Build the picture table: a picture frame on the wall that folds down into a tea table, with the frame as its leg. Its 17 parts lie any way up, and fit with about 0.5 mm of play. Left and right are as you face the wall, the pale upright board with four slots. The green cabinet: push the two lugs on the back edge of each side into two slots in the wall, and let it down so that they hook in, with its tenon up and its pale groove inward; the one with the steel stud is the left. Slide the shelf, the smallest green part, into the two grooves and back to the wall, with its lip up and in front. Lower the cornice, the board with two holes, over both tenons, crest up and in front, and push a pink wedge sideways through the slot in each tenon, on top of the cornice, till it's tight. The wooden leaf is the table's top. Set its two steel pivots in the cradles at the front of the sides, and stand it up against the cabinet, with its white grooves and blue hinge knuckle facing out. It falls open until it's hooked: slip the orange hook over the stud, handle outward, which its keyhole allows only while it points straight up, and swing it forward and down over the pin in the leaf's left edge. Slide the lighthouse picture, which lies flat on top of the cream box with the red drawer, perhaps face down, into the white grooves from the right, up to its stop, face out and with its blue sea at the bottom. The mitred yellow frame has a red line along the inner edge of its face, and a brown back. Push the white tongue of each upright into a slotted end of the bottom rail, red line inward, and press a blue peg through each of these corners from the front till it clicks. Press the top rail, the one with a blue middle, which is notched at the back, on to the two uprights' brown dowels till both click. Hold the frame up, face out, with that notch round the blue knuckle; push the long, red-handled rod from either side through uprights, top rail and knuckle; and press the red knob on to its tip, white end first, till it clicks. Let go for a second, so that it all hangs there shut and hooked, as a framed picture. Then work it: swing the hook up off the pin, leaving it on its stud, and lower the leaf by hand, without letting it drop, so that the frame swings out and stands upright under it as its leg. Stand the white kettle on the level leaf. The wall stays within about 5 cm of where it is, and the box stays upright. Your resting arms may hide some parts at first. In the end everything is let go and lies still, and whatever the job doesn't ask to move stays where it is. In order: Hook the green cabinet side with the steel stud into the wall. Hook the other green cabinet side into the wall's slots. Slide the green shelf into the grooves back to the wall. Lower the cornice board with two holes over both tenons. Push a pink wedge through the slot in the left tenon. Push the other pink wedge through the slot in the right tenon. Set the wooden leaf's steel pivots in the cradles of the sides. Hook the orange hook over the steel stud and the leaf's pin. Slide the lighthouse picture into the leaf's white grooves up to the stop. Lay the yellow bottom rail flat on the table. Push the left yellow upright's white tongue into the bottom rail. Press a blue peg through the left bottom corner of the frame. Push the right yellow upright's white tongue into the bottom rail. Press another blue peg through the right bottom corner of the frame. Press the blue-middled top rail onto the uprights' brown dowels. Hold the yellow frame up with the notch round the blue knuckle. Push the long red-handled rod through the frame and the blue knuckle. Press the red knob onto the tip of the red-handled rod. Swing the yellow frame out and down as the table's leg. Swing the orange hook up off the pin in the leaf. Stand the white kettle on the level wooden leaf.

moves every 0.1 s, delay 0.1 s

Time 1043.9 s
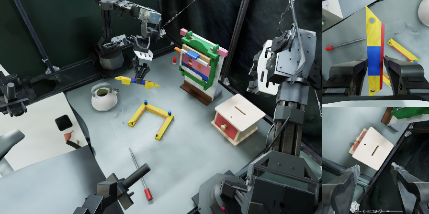C549 R567609370503591542529459587047 L476632396470590468520473406026

R517502489500505494500
R517504491499504494500
R515505493499504495500
R512506495499503496500
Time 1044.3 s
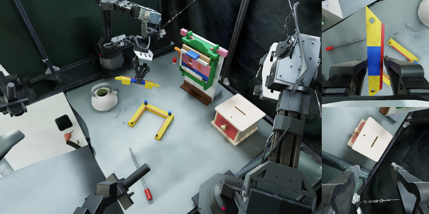C549 R570608365510589544530455584047 L476632396470590468520473406026

R512504496499503496500
R512505497498503497500
R512505497498503497500
R511506497498502497500
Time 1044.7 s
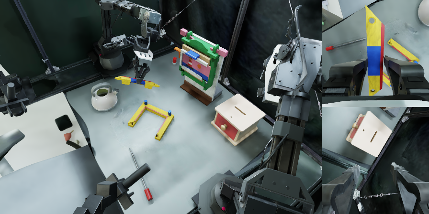C549 R572607363514588545531453583047 L476632396470590468520473406026

R509506499498502498500
R508506501498501498500
R507506502497501499500
R506507502497501499500
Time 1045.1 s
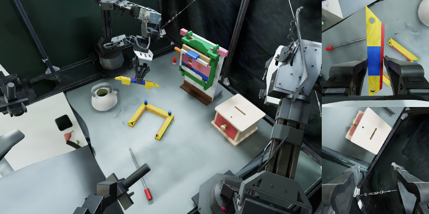C549 R573607362516588545530452582047 L476632396470590468520473406026

R506507503
R506507502497501500500
R506507503
R506507503
R506507503
R506506503
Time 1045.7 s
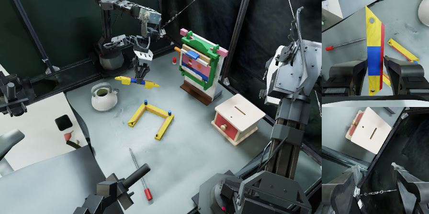C549 R573607362516588545530452582047 L476632396470590468520473406026

R505506503
R505507503497501499500
R505507503497501499500
R506507503
R504507503
R504507503
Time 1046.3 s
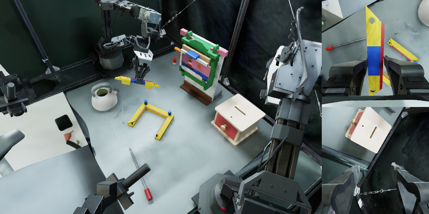C549 R574607362517588545531452582047 L476632396470590468520473406026

R504506503
R504506503
R504506503
R504506503 L503514496501504496490
R504506503 L504528491503508493490
R504506503 L505537489504510492490
R504506503 L501543488506512492490
R504506504 L500545488506513492490
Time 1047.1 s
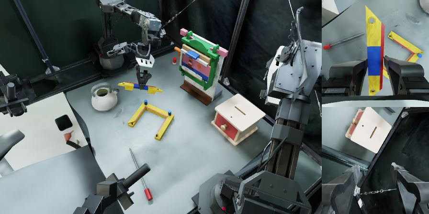C549 R574607362517588545531452582047 L479640394476593473508474404026

R503506503 L500540490506511493490
R502505502 L499541491506513493490
R501504502 L499543492506515492490
R501503502 L498537494506512494490
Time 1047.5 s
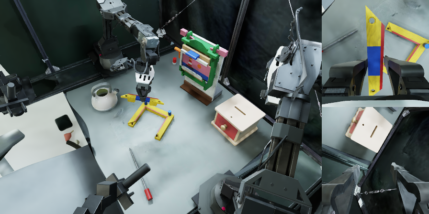C549 R574608362517588544531453583047 L481653390482596481492479403026

R501503502 L497538494506513494490
R501503502 L497542494507515493490
R501503502 L497534495506512494490
R501503502 L494531496505512494490
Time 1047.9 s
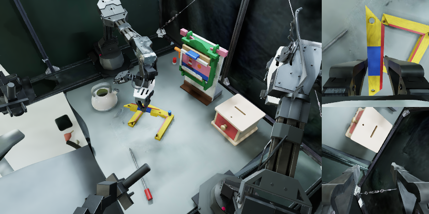C549 R574608362517588544531453583047 L481664388488599489477486404026

R501503502 L495531497505513494490
R501503502 L496531497505513495490
R501502501 L496523499504509497490
R501503501 L496519499504507497490
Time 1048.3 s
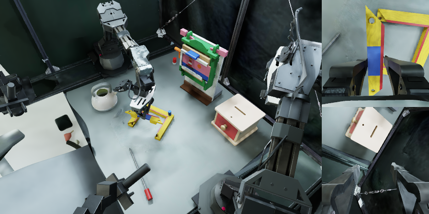C549 R574608362517588544531453583047 L481672386492599493465491407026

R501503501 L496518500504507497490
R501503502 L495518500504508497490
R501503502 L495516500503508498490
R501503502 L495515501503506498490
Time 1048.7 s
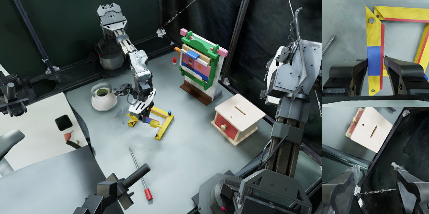C549 R574608362517588544531453583047 L481676385495600496459495409026

R501502502 L496515501503506498490
R501502502 L495515501503506498490
R501502502 L495513501503506498490
R501503501 L495511501503505499490
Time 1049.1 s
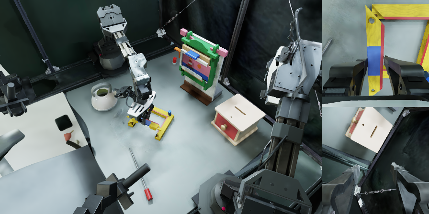C549 R574608362517588544531453583047 L481679385498600498455497411026

R501502501 L496507501502503500490
R501502502 L496505502502502500490
R501502501 L495505501
R501502501 L496505501
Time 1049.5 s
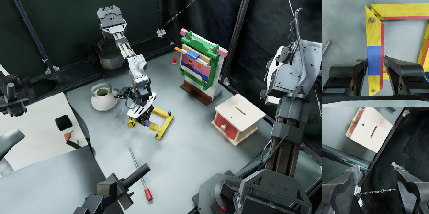C549 R575608362517588544531453583047 L481680385498600498454498411026

R501502502 L496504501
R501502501 L496504501
R501503502 L496503501
R501503502 L496504501
R501502501 L496503501
R501503501 L496503501
R501502501 L496503501
R501503502 L496503501
R501502501 L496508501502503501490
R501503502 L496512501503503502490
R501502501 L496513501503502503490
R501503502 L497508500502502501490
R501502502 L499507501502502501490
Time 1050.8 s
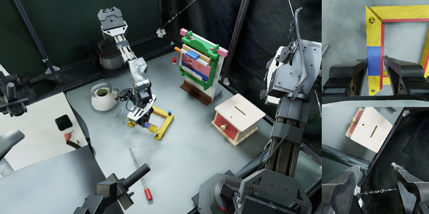C549 R575608362517588544531453583047 L480683385495600501453498412026

R501502501 L499509501502502502490
R501503502 L499510500502502502490
R501503501 L499507500502502502490
R501502501 L500504500
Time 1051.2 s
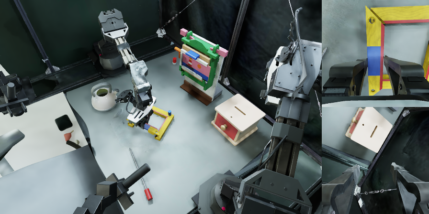C549 R575608362517588544531453583047 L479686385493600502452499412026

R501502501 L501502500
R501502501 L502501501
R501502502 L501501502
R501503502 L501502501
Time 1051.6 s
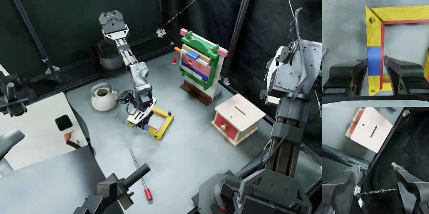C549 R575608362517588544531453583047 L479686385492600503452499412025

R501503502 L500502502
R501502501 L501502502
R501502501 L501502502
R501503501 L502502502
R501502501 L501502502
R501502501 L502501502
R501502502 L500502502
R501502501
R501502502 L501502501
R501502501 L501502501
R501502502 L502501502
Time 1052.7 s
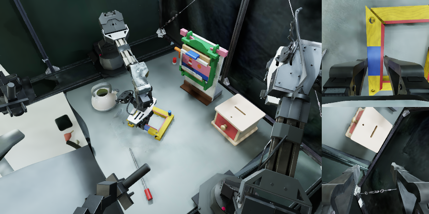C549 R575608362517588544531453583047 L479686385492600503452499412025

R501502501 L504500504
R501502501 L503500504
R501502501 L503501503
R501502501 L501501502
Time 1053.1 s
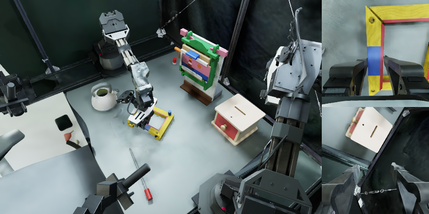C549 R575608362517588544531453583047 L480686385492600503452499412025

R501502501 L500501502
R501502501 L499500501
R501502501
R501502501
R501502501
R501502501
hold
L499501502
